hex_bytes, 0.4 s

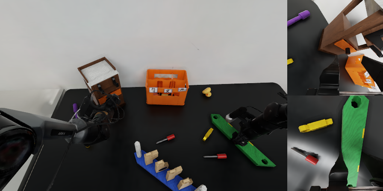R 366 608 279, -8 99 14, 87 0 49, 51. L -161 499 392, -2 50 87, 57 -71 42, 67. Camera 628, -3 76 65, 100 4 0

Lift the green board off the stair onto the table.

7FE7FF7FB80080080085780080080080080080050D
